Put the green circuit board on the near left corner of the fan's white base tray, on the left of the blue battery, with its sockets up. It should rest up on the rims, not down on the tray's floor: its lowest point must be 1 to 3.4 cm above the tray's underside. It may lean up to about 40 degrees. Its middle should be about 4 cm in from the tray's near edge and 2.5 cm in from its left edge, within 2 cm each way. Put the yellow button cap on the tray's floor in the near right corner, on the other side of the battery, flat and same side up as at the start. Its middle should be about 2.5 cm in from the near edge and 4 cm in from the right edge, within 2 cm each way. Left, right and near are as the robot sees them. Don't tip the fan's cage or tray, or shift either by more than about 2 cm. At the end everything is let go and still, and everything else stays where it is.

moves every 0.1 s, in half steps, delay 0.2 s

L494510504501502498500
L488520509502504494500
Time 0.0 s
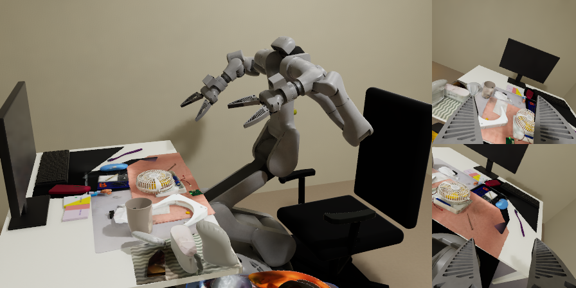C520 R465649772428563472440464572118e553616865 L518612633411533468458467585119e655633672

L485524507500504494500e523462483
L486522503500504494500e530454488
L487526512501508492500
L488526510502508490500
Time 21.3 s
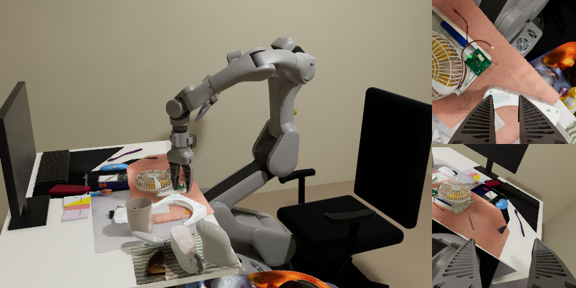C520 R465649772428563472440464572118e553616865 L466690636500600500588500452051e535556641

L508502479500522500494
L508504471500530500494
L508504479500522500500
L508502479500522500500
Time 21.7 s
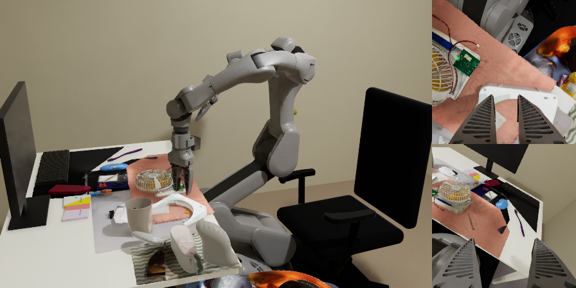C520 R465649772428563472440464572118e553616865 L467690631499600500577500436046e535558641

L505502474500528500500
L506502479501522498500
L507504481501520498495
L508504479498522499494e497516497
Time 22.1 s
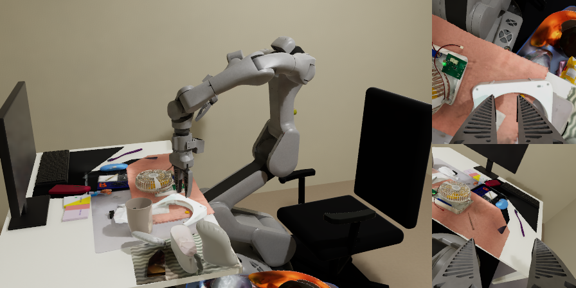C520 R465649772428563472440464572118e553616865 L468690627499600500565501424044e534560641

L510504478500520500500e499516496
L511506483501514498500
L509504482501512498500
L503504486500514500500
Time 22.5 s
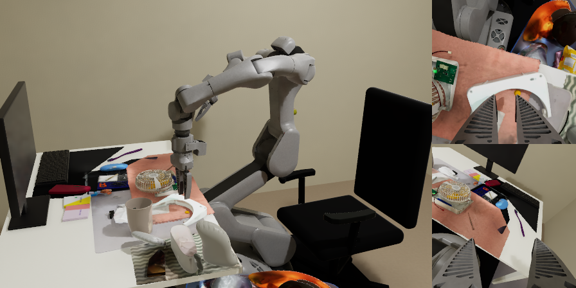C520 R465649772428563472440464572118e553616865 L469690623499600500553500415039e532563641

L505506485500512500500
L507506488500510500500
L507506488500508500500
L504504489501508498500
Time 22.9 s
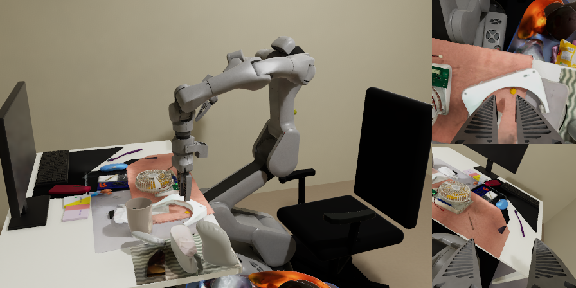C520 R465649772428563472440464572118e553616865 L470690620499600500545501411039e531565642

L504504489499508497500
L505504491498506499500
L502502494
L498502493500502500500e494498511
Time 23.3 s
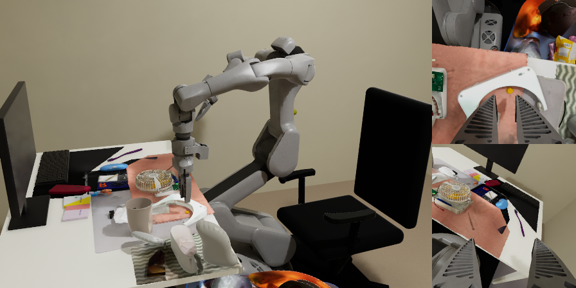C520 R465649772428563472440464572118e553616865 L470691619500600500540500408039e530566643

L496502492e490500516
L501504492498504499500
L501502492
L500502494
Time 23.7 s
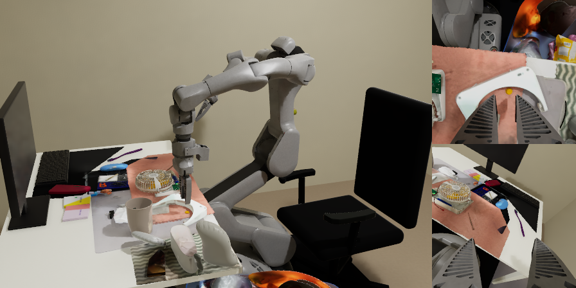C520 R465649772428563472440464572118e553616865 L471692618500600500538500408039e529566644

L502504494
L503504492500502500500
L503506492e493496512
L502506494500502500500e491496514
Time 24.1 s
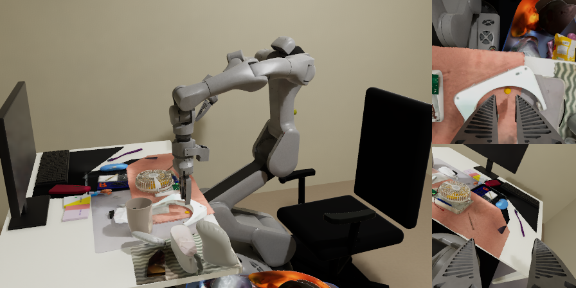C520 R465649772428563472440464572118e553616865 L470692617500600500537500407039e529567645

L490498498
L492500497
L499502491497502501500
L499504491
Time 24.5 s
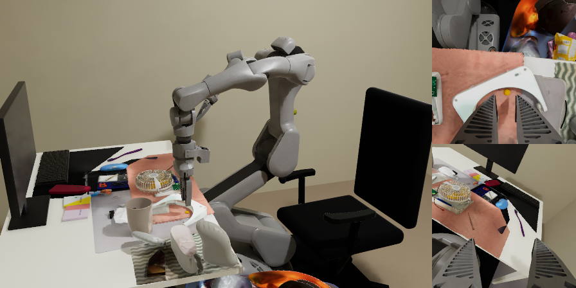C520 R465649772428563472440464572118e553616865 L471693617500600501536501407039e528567646

L502502490500502500500e491500512
L501500492e491500512
L491496495
L495498496
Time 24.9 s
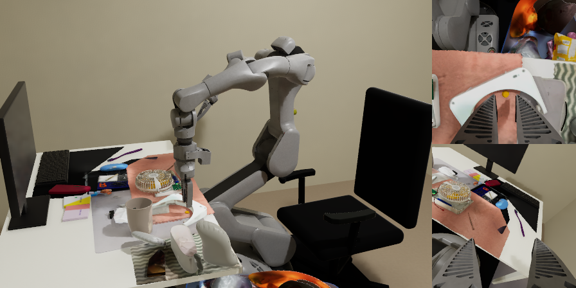C520 R465649772428563472440464572118e553616865 L472694616500600501535501406039e528567647

L499498496
hold
L499500496
hold
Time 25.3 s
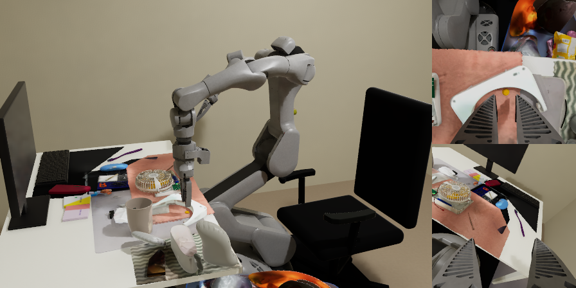C520 R465649772428563472440464572118e553616865 L471694616500600501534501406039e527567648

hold
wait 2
L500508500500494500490
L500514500500488500490
L502518505500484500500
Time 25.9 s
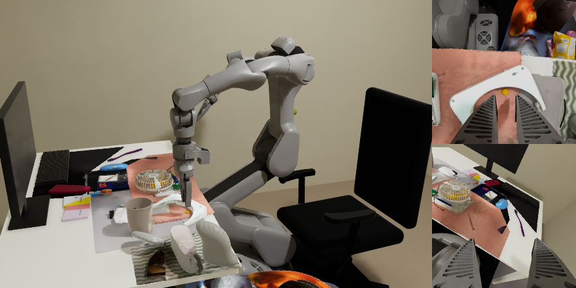C520 R465649772428563472440464572118e553616865 L471694615500600500535500406035e527567647

L502514505500488500500
L502514505
L502514505
L502514505
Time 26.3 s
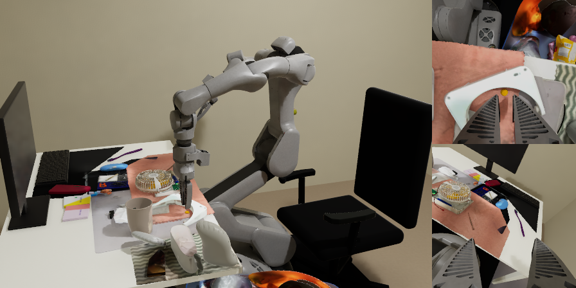C520 R465649772428563472440464572118e553616865 L471696615500600499542499409027e527568647

L502512505
L501512504
L501510504e491506512
L501510503e491506512
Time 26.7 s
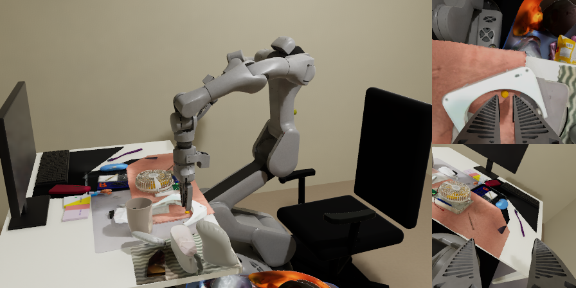C520 R465649772428563472440464572118e553616865 L471698615500600500543500410027e527570647

L492502510
L495502509
L497504508
L497506508
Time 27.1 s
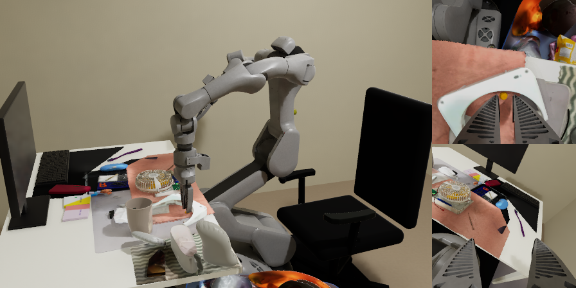C520 R465649772428563472440464572118e553616865 L472700615500600499543499410027e526571648

L500508506
L500508506
L501508504
L501508504
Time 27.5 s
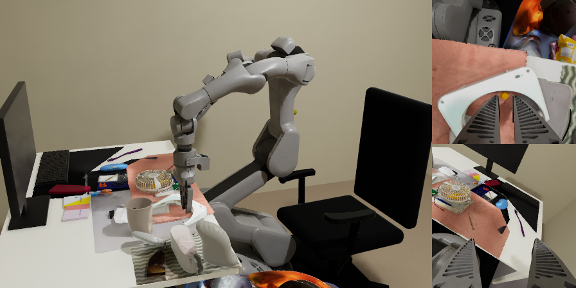C520 R465649772428563472440464572118e553616865 L471701615500600499543500410027e526571648

L501506504
L499506504
L501508504
L501508503
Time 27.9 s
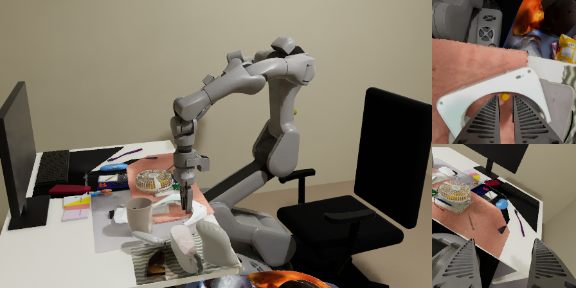C520 R465649772428563472440464572118e553616865 L471701615500600500543500410027e526572648

L501504503500500500483e495504509
L503502503500500500483
L495496509502500501493
L495498509
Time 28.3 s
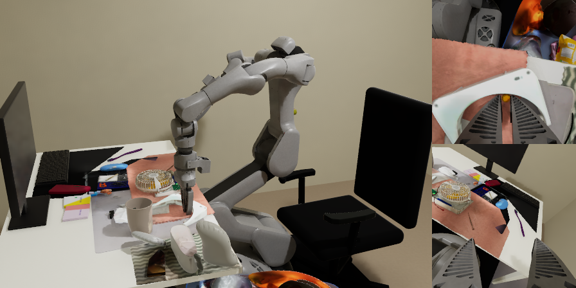C520 R465649772428563472440464572118e553616865 L472703615500600499543499410016e525573649

L500502506
L502502505
L501500503500500500507
L501500503
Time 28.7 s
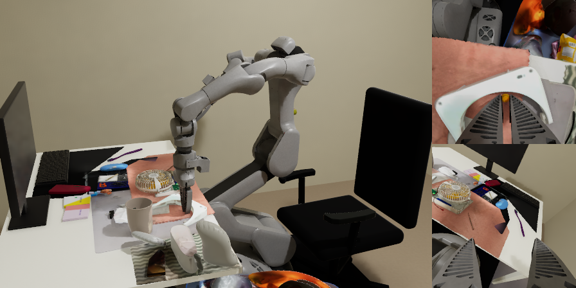C520 R465649772428563472440464572118e553616865 L471703615500600500543500410014e525573650

L496498499
hold
hold
hold
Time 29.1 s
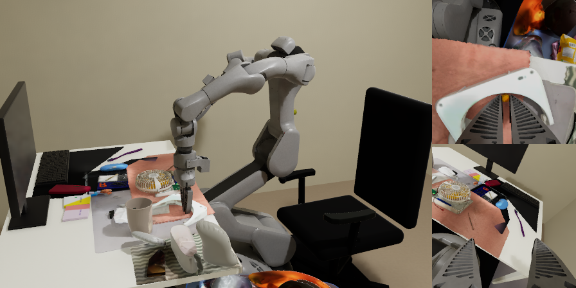C520 R465649772428563472440464572118e553616865 L471703616499600500543500410014e525572650

hold
hold
hold
hold
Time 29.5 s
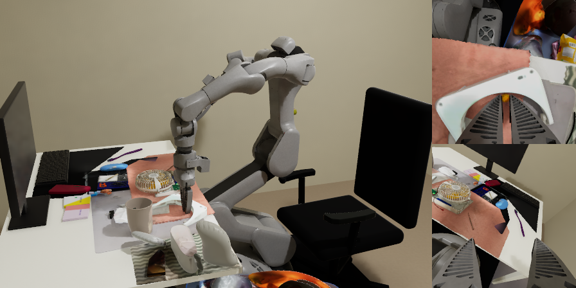C520 R465649772428563472440464572118e553616865 L471703616500600500543500410014e525572650

hold
L500478500
L500458500
L495426507
L495406513500498500500
L491432520
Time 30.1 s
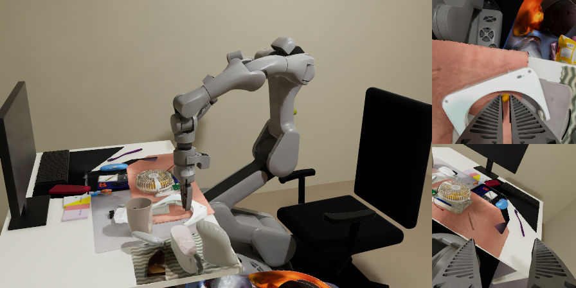C520 R465649772428563472440464572118e553616865 L471697616500600500543500410014e526568649

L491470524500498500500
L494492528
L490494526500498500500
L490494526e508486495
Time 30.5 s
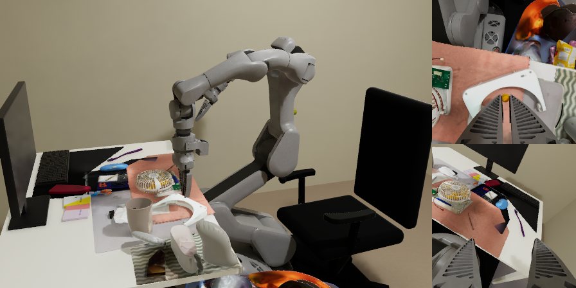C520 R465649772428563472440464572118e553616865 L470687621500600500545500411014e528560650

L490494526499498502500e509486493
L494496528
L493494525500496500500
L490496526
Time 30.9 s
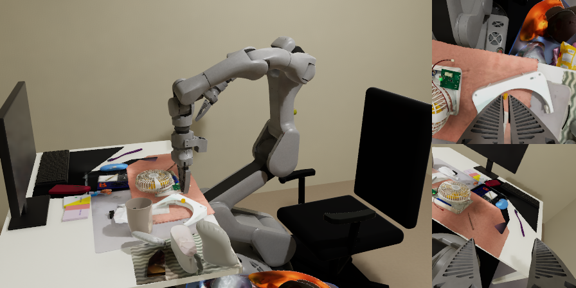C520 R465649772428563472440464572118e553616865 L469687626500600500546500411010e528558650

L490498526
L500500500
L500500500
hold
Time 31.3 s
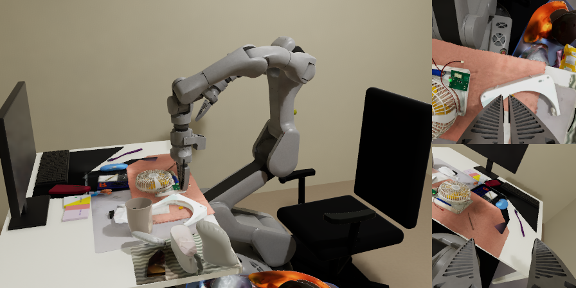C520 R465649772428563472440464572118e553616865 L468686631500600501548501412010e528557651

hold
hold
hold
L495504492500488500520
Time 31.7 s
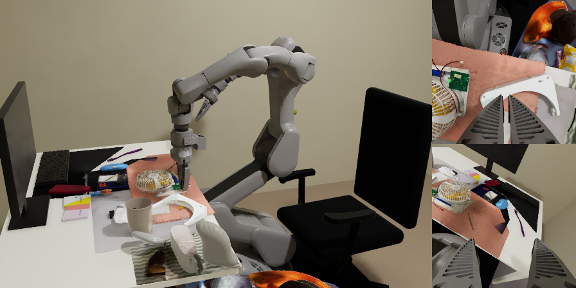C520 R465649772428563472440464572118e553616865 L468686631500600500547500412010e528557651

L493508485500478500520
L497508484500484500511
L498510489500482500500
L497510486500474500500
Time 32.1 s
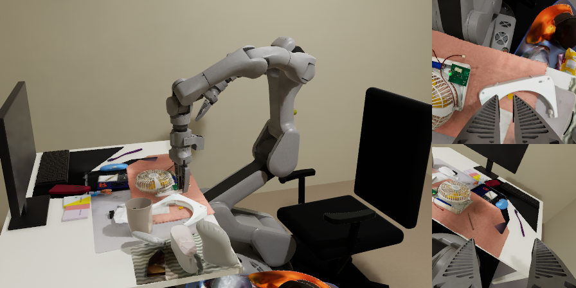C520 R465649772428563472440464572118e553616865 L467687630500600500555501416029e528558651

L497510484498476499500
L497510484498478499500e507514481
L498512487500476500500e510514478
L502514490503476499500
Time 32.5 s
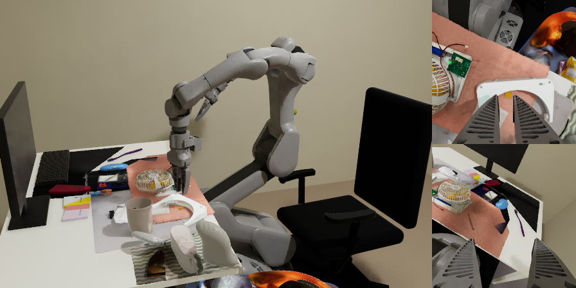C520 R465649772428563472440464572118e553616865 L466688627500600500567500426029e528559650

L501510492501484498500
L498510493500486500500
L498510495500486500500
L500510494500486500500
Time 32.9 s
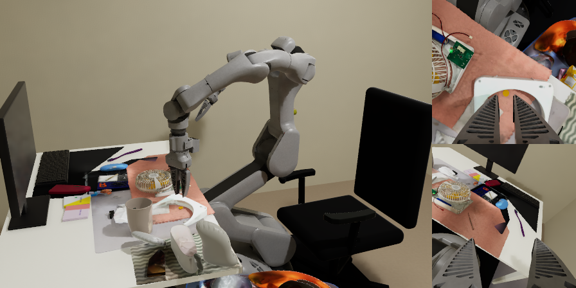C520 R465649772428563472440464572118e553616865 L465689625500600500577500436029e529561647

L503510492500486500500
L502508494500486500500
L500506494500490500500
L499504496500492500500
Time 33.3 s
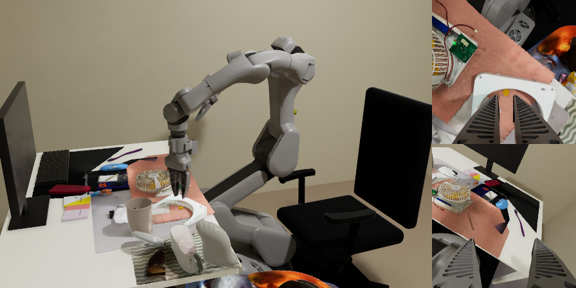C520 R465649772428563472440464572118e553616865 L465691625500600500583500444029e529561647

L499506496
L501508496500496500500
L501508496500496500500
L501508498500494500500
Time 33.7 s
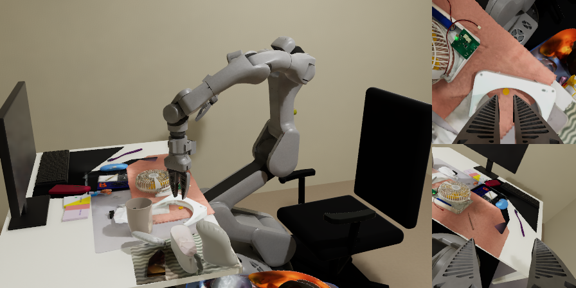C520 R465649772428563472440464572118e553616865 L464691624499600500586501448029e529562646

L503508499
L503508497501496498500
L503508497501494498500
L501508498
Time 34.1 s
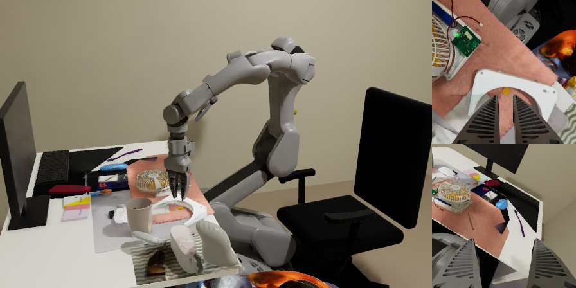C520 R465649772428563472440464572118e553616865 L464692623499600500587501451029e529562646

L498508499500496500500
L499508502
L499506502500496500500e505502491
L499504502e505502491
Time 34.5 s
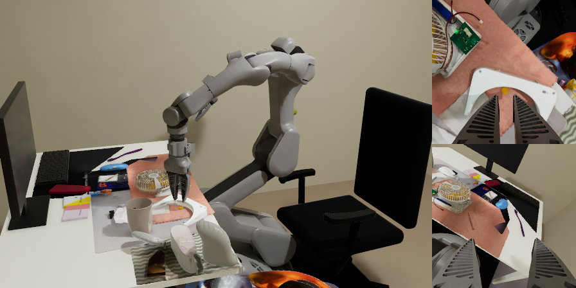C520 R465649772428563472440464572118e553616865 L465693622500600500589500454029e529563646

L505506493
L504504495
L501502496
L501502496
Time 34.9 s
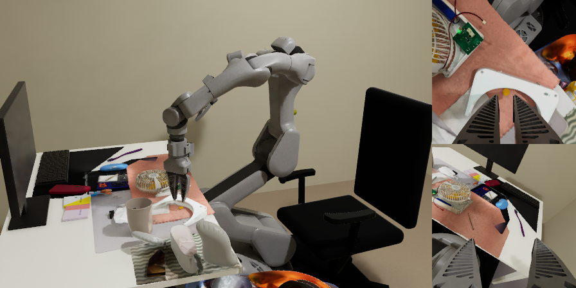C520 R465649772428563472440464572118e553616865 L464694623500600500589500455029e529564645

hold
hold
hold
hold
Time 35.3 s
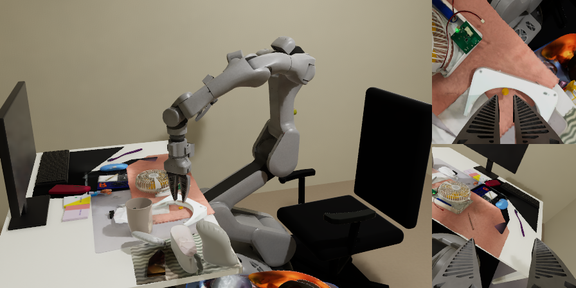C520 R465649772428563472440464572118e553616865 L465694623500600500589500455029e529564645

L500506500500502500500
L499512502500506500500
L501516504500506500500
L500516506500506500500
L501510504
L501508503
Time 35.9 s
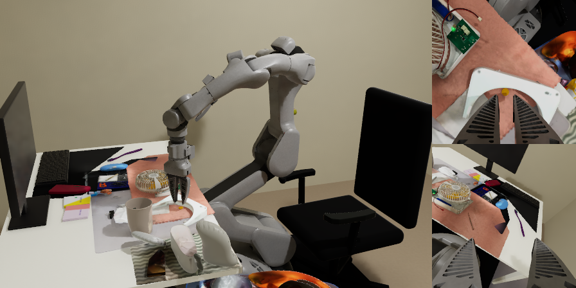C520 R465649772428563472440464572118e553616865 L464696623500600500588500453029e529565646

L501508503
L501510503
L501510503
L499510502
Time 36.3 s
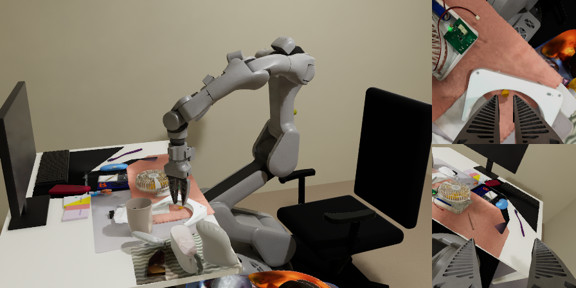C520 R465649772428563472440464572118e553616865 L464698623500600500588500452029e528567646

L499508502
L499508502
L499504502
L499504502
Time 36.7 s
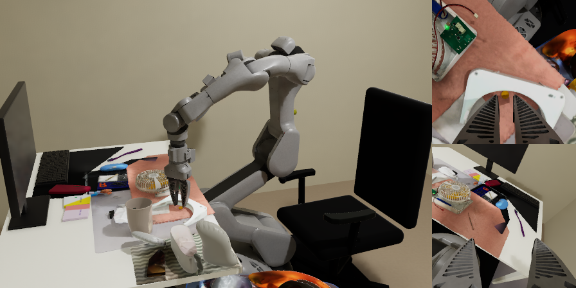C520 R465649772428563472440464572118e553616865 L465699623500600500588500452029e528568646

L499504504
L499506504
L499506504
L501504504
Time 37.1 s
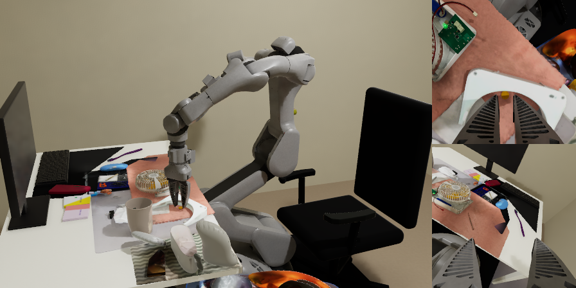C520 R465649772428563472440464572118e553616865 L465700623500600499588500452029e528568646

L501504504
L499504502
L500506500
L499506502
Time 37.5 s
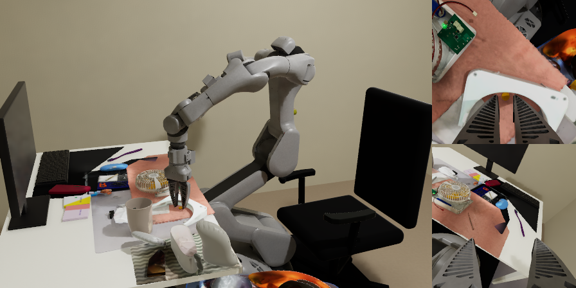C520 R465649772428563472440464572118e553616865 L465701623500600500588500452029e528569646

L499506504
L499506504
L499504504502500501481
L499500502502500501481
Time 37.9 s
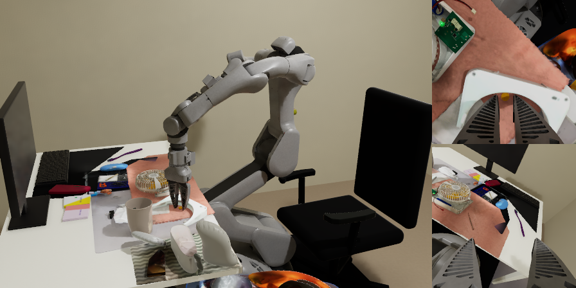C520 R465649772428563472440464572118e553616865 L465702623500600499588500452029e527570646

L499500502500500500492
hold
hold
hold
